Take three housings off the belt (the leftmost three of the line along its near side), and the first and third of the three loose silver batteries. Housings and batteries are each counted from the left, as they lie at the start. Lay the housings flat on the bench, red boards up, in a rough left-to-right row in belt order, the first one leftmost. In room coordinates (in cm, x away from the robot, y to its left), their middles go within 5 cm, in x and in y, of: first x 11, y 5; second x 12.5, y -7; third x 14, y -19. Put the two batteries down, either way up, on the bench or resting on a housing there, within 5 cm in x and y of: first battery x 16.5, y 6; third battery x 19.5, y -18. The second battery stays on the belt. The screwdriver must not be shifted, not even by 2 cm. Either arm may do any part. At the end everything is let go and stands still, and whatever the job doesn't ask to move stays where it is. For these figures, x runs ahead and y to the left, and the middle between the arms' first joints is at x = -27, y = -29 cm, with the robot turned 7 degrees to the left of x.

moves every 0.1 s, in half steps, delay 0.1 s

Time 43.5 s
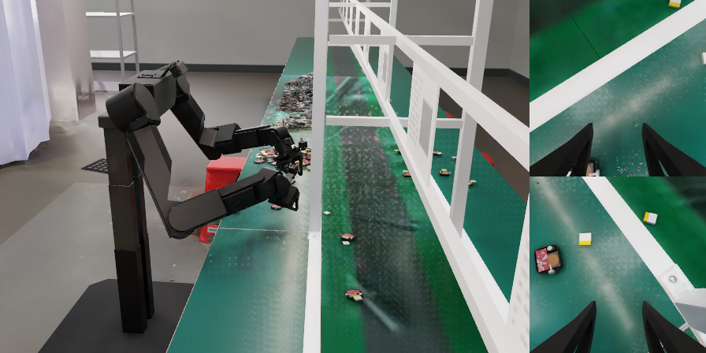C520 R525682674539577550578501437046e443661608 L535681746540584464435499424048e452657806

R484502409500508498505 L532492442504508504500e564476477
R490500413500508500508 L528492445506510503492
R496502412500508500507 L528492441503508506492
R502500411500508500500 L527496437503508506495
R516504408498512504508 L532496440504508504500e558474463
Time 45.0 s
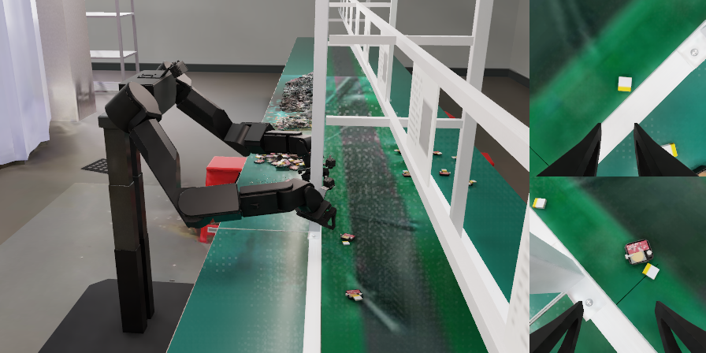C520 R552680639546579540566499424070e455645600 L553682703525592468422499438032e486643776

R545522503501506506500 L520516480
R536520502501506506500 L521510488504500502500
R528514499 L517506488
R520514500 L513504491e517478490
R514516500 L511504495e513480495
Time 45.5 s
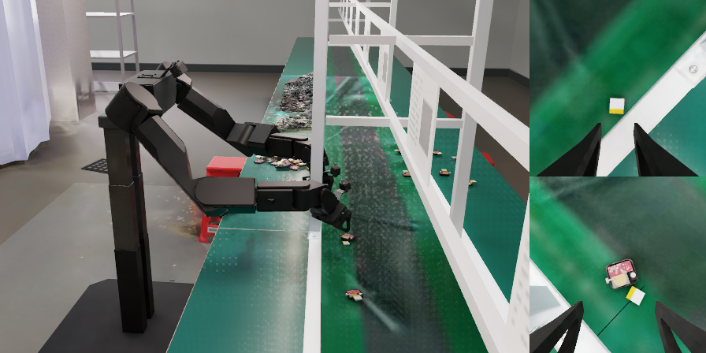C520 R563683640546580538563500422070e465640606 L556686696522592469421498439032e490641769

R508518503 L510502501
R509514505 L511502505
R509512505 L508500499
R510510503 L508500495
R508510503 L508500495502502500500
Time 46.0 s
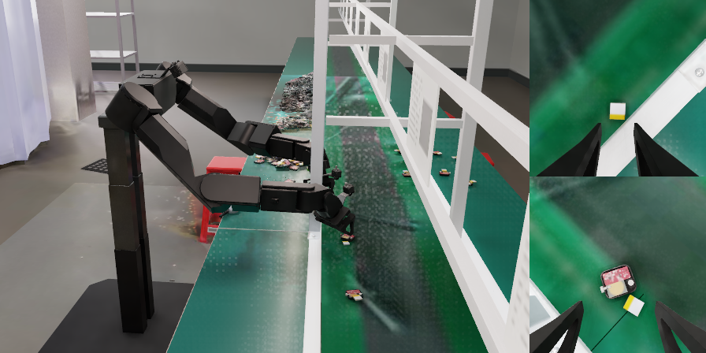C520 R565686641546580538563501422070e468638608 L556688696522593469421498439032e491640768

R504506500 L508496497
L510492501
L508490501
L508492501
L508492499
L508492499
L506490499
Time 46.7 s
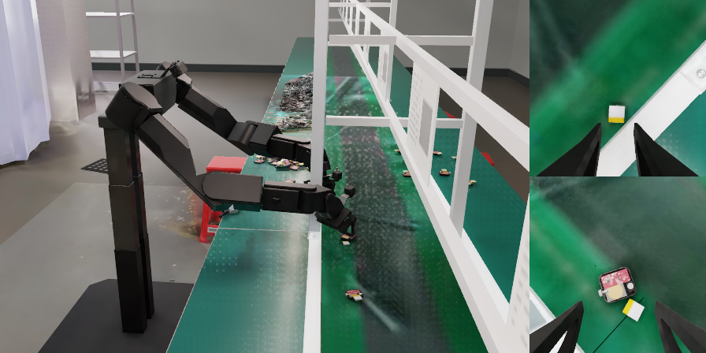C520 R565687641545581538563501422070e469637609 L557689696521593469421498439032e492639767

L506490499
L506490499
L506490499
L506490499
L506490499
L506492501
L504496502
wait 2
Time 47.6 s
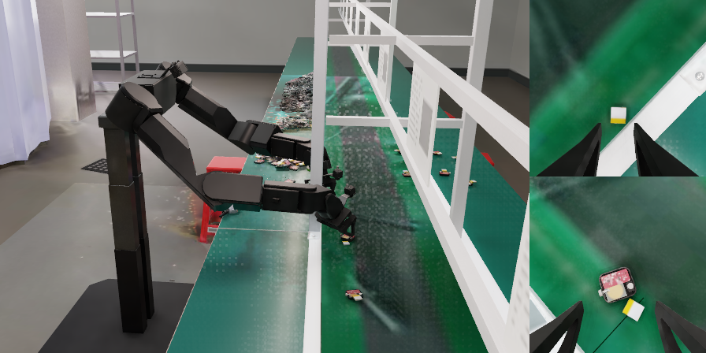C520 R565687641545581538563501422070e469637610 L557687696522593470420499440032e492639766

hold
R507510507 L504512498
R514520515 L507524493
R512526521 L507532491502502500500
R509526529 L505530491
R506524521 L506524497
R505520513 L506518499
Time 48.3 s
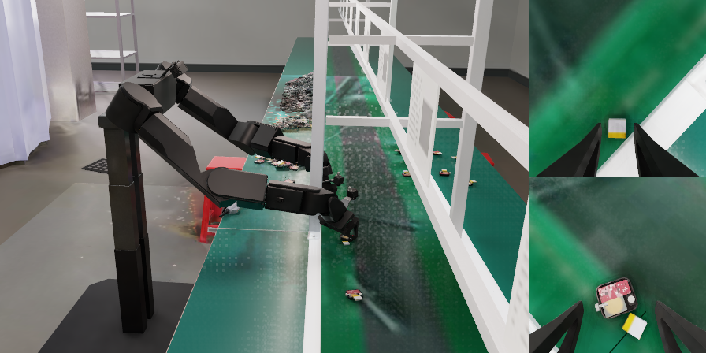C520 R569691644546580538562501422070e473635613 L559693694522592469419499441032e493638763

R503514510 L504512500
R503512512 L504510498
R503510512 L504510496
R504510514 L504510498
R503508512 L502510498
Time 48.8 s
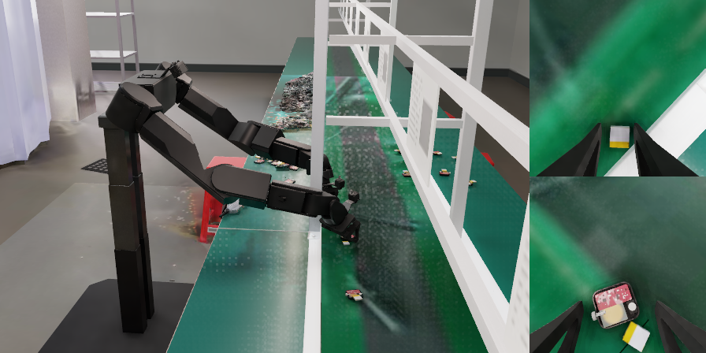C520 R570693644546580538562501422070e475634615 L560695693522592469420499441032e493638761

R501510512 L500512498
R501508510498500502460 L498512500502500502468
R499506512498500502460 L496512500502500502468
R499502512498498500460 L494512501500500502482
R501500512500498498460 L494510501500500502483
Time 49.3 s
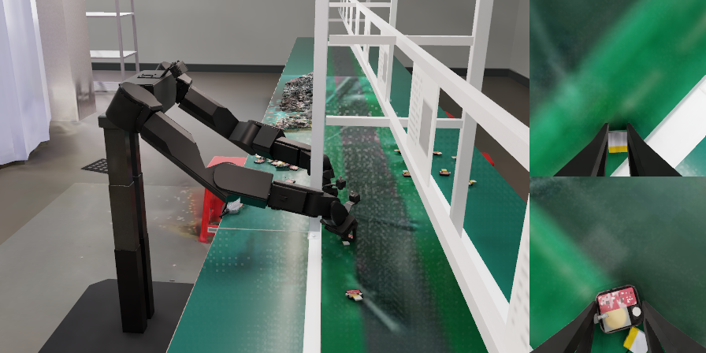C520 R570694645546581537562501421044e476633616 L561695693523592469420500441018e494637761

R499502510500498500460 L496508500500500502483
R499504510498498500460 L496508500
R499488510 L494490501
R499474512 L494472499
R479448492 L485446512
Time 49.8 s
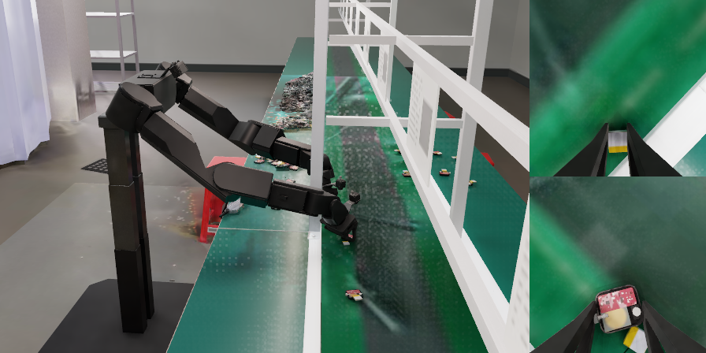C520 R570693646544582536563500422044e474634614 L559694693521593471419500441018e493637762

R457428471 L479424524
R463454460501500494490 L491444529495498494490
R485482477501502494490 L498480520
R498496502 L493506507
R498496514 L494508503
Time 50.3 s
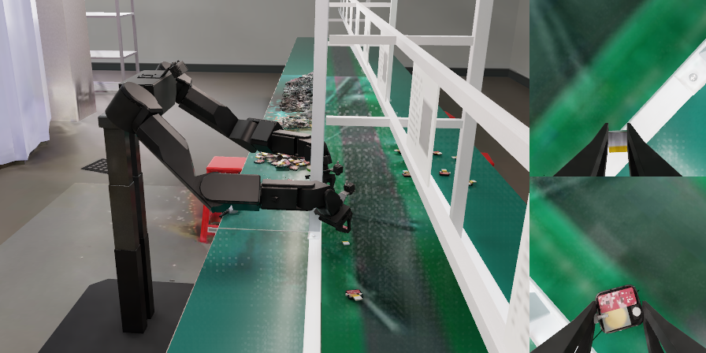C520 R564684640545582535562500422044e468638608 L558683696523593470419501441018e493637767

R497500510 L496504502
R497500510 L496506504
R497502508 L496506504
R497502510 L496506504
R497502508 L496504504
R497502510 L497506506
R497502510 L496506504
R497502510 L497506506
R497502510 L497506506
R497502510 L496506504
R476502503502496500490 L494504517
R457502495504494498490 L491504531498496502490
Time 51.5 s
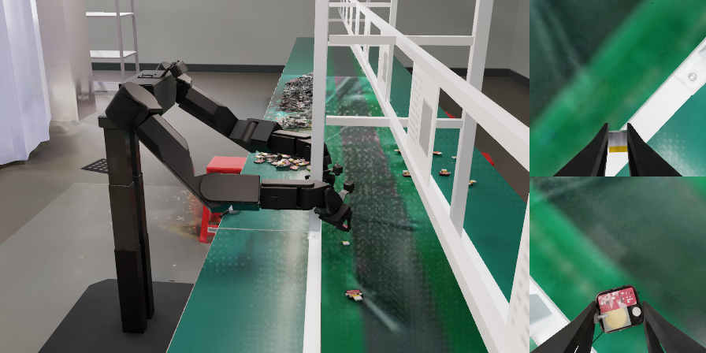C520 R564683641545581537563501422044e465639606 L558683695523593470419501441018e492637769

R438502481502492496490 L489504549498492502490
R425500456498494496490 L489506564496488502490
R427494456500494496490 L489504566496490500490
R427488478501490494490 L485502564496490500490
R428490488499488494490 L485498566496490500490
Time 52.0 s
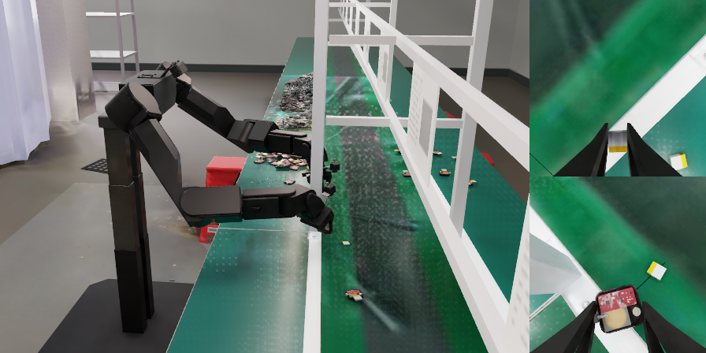C520 R549684639544579543568502427044e453646600 L556684705524593471422501437018e489640776

R426492488499488494490 L485498570498490500490e475502565
R427494498500488496490 L486500574498488500490e473498565
R429492510498488496490 L486502576500490498490
R432492521498486496490 L479508567498492500490
R442492537500486496490 L477508567498492502490
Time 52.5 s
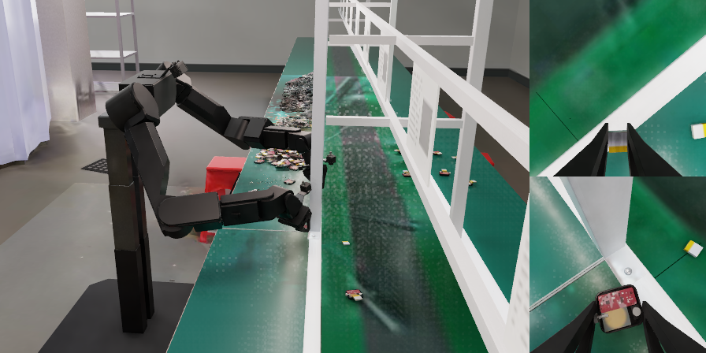C520 R529684643540577550577502436044e439651594 L553684722527592473428501430018e483640790

R452494543500488498490 L483500570498490500490
R457492553500488498490 L488498574498488498490
R469494564500486498490 L484502572498488500490
R476498573500486498490 L482504570498490500490e468488556
R481500585500488500490 L483502570498490500490e468484556
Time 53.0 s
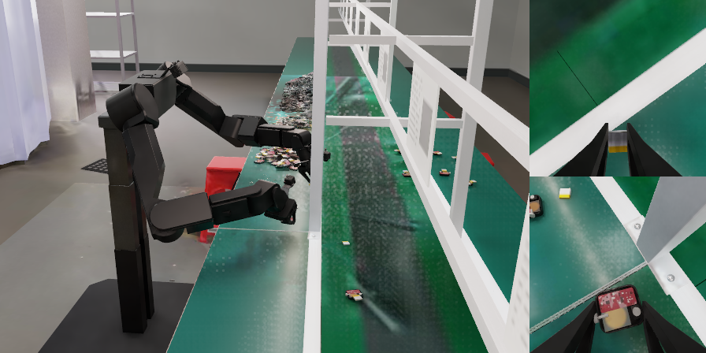C520 R522682652537577552581500442044e435654595 L551684735529592474434500425018e477641799

R483502586500488500490 L484506576502490500490
R489502584498488500490 L478514571500490502490
R493502579498490500490 L475516565500490502490
R499498581498490498490 L485512566500490500490
R505496580498490498490 L489510562500490500490
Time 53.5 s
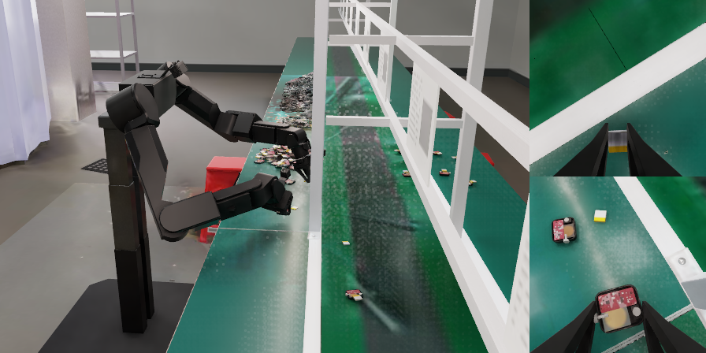C520 R518683673531577555586502449044e440659605 L547686751532592477440501420018e470638809

R511492579500490498490 L486514556500490502490
R513494579498492498490 L487518544500494504490
R512500575496494500490 L490516533
R508504574498492500490 L495514527
R510504573498492500490 L495520527500494502490
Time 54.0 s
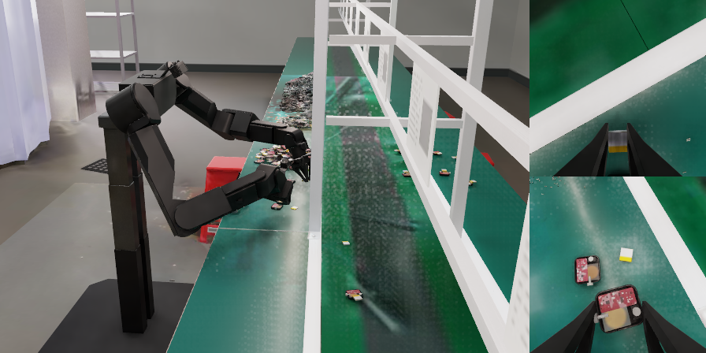C520 R519682693528577557589501455044e448662616 L546689757532592478441501419018e467638813

R512506571496494500490 L495522527500494504490
R512506573496494500490 L494520521
R510508575496492500490 L496518519
R512510573494492501490 L494518515
R512510571496494502490 L493518513
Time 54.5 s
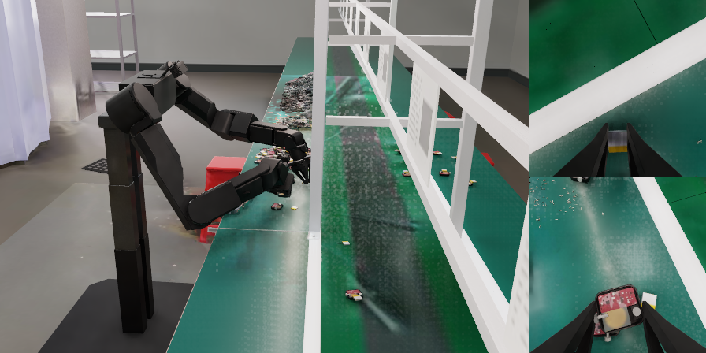C520 R521683711524578558592501460044e455663629 L546692759532592478443500418018e466638813

R512514571496494502490 L493518511
R510520571494494501490 L493516511
R510522569492494501490 L493514511
R508528557492494503490 L493512511500498502517
R511536541492496503490 L495510509500498502517
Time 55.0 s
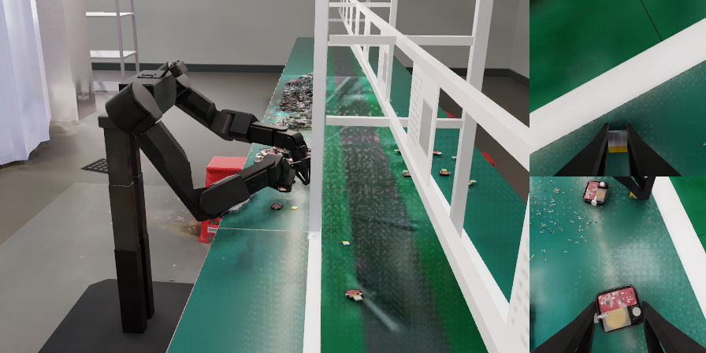C520 R522686729521579558594501465044e462661641 L546693759532592478443500418018e466638813

R508538515492498501490 L493500511500498502515
R504534502494500501490 L493486511
R504526496e511488491 L490458515
R502524496e513488491 L488432521
R503518492494498501490 L495440525
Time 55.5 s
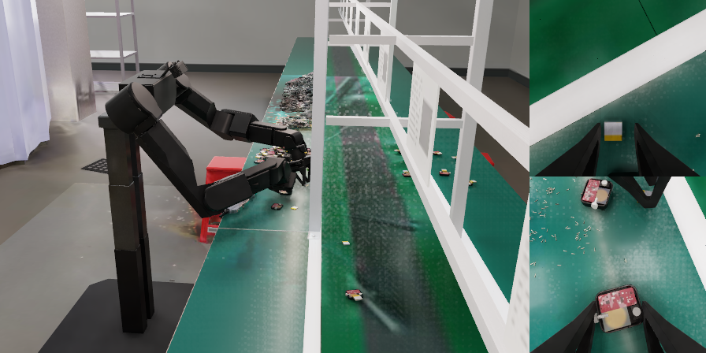C520 R522691733520579557594501466044e464660645 L544690759528593478443498418033e465638814

R510514481 L494444537
R510514481 L488440540
R508512483 L494446539
R508514483494500501517 L501468526501498494500
R508512483494500499517 L500486504
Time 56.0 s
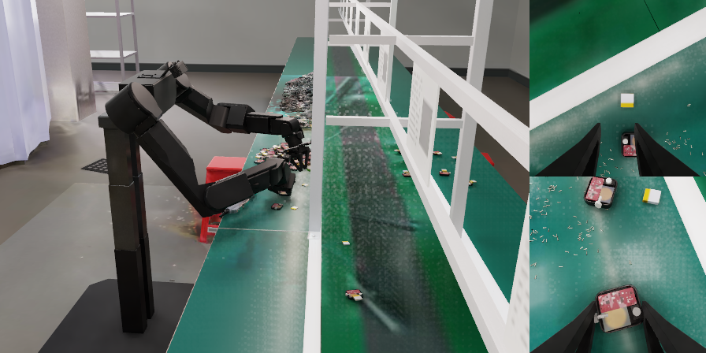C520 R522692733519580557594501466044e464660645 L542680767530593479444499417033e462633820

R508510483496502498516 L500490500
R506508483 L498492502
R506508483 L500492502
R506510483 L500492502
R506510483 L500492502
R506498481 L500492504
R506484481 L500492502
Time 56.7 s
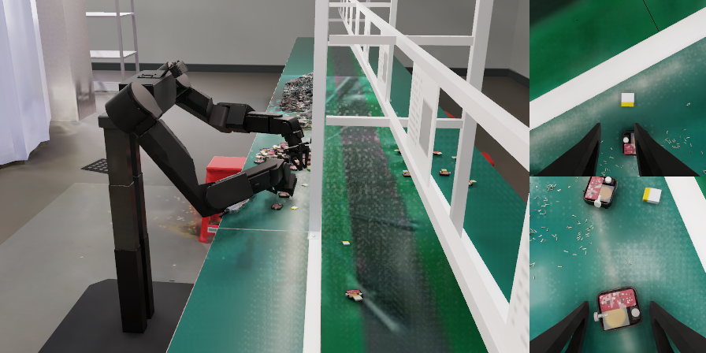C520 R522693733519580556594501466059e465659644 L542680767530593479444499417033e462632821

R504460481e512484479 L500492502e503484508
R504444485e516482476 L498496502e503482508
R506446481497498494500 L497496508
R503466488 L497500508
R502474486 L496500504
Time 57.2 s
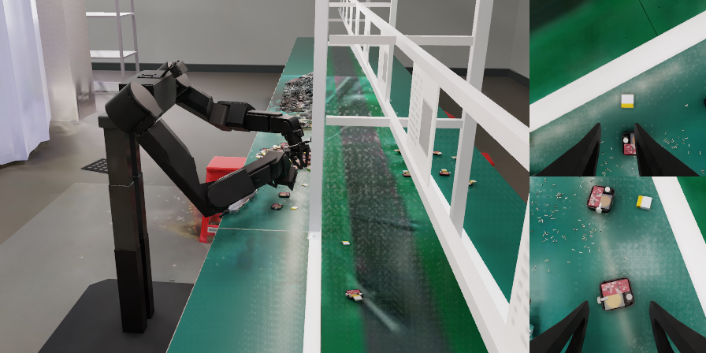C520 R522684730519581556594502466059e466657641 L542678767531592478444500417033e462631821

R502476482 L496500504
R506474481 L498498504
R508476483
R506478485 L498498504
R506478483e512484477 Le505484506
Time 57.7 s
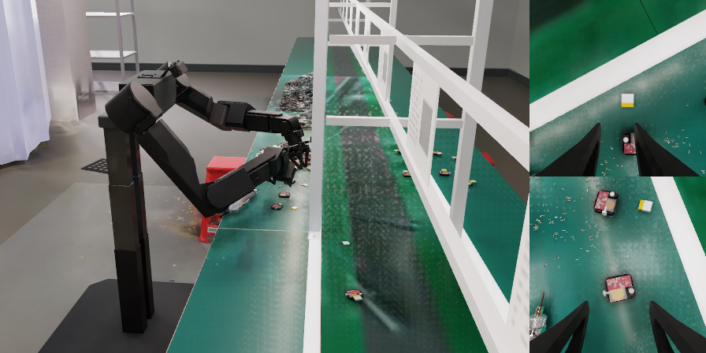C520 R520681729518581555594502466059e466657640 L542679767531593478444500417033e462630822

R506478483e512482477 Le505482506
R508484481495498494500 L501498506
R503492492
R501496494
R501498494
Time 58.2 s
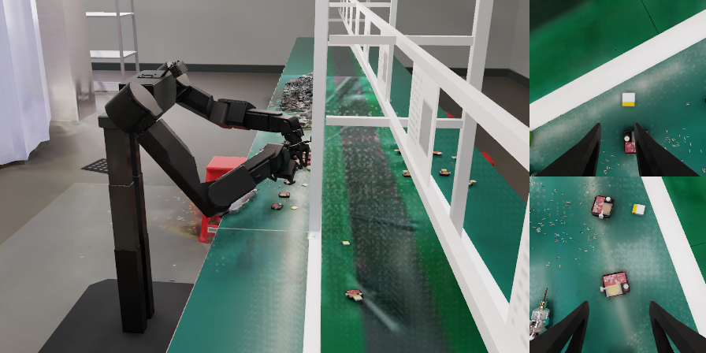C520 R521677727520581556594501466059e468655638 L542678767531593479444500417033e462628822

R501498494
R501498494
R503498494
R503498494
R503498494
R501498494
R501500494
R501500494
R501500494
R503500494
R502500496
R502500496
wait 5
